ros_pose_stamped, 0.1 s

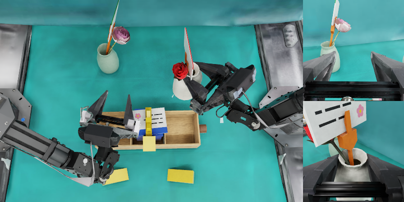R 78 -119 215, 70 71 -11, 71 -70 0, 43. L 18 79 184, 98 -20 0, -20 -98 0, 56. Camera -222 0 827, 33 -2 -94, -1 -100 2
right_pose: {position: {x: 0.0785, y: -0.1192, z: 0.2149}, orientation: {x: -0.689, y: -0.287, z: -0.614, w: 0.257}}
right_gripper: {position: 0.0429}
left_pose: {position: {x: 0.0178, y: 0.0790, z: 0.1844}, orientation: {x: 0.702, y: -0.070, z: 0.705, w: 0.071}}
left_gripper: {position: 0.0559}

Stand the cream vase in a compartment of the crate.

right_pose: {position: {x: 0.0149, y: -0.1123, z: 0.2204}, orientation: {x: -0.636, y: -0.386, z: -0.570, w: 0.349}}
right_gripper: {position: 0.0322}
left_pose: {position: {x: 0.0726, y: 0.1102, z: 0.1606}, orientation: {x: 0.715, y: -0.072, z: 0.692, w: 0.075}}
left_gripper: {position: 0.0555}
